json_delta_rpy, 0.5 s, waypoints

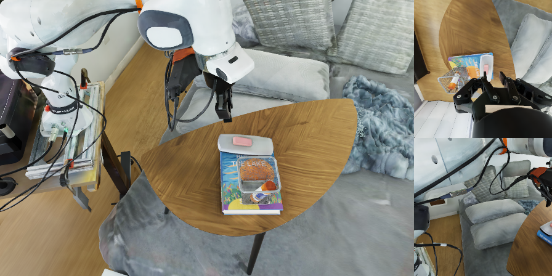R 583 -430 185, 19 -6 -98, 29 96 0, 38. Camera 446 -892 748, 10 57 -82, 99 -17 0

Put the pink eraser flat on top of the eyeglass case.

{"arm": {"position": {"x": 1.6, "y": -0.5, "z": -0.3}, "rotation": {"roll": 0.1, "pitch": 0.0, "yaw": 0.0}, "grip": 0.46}}
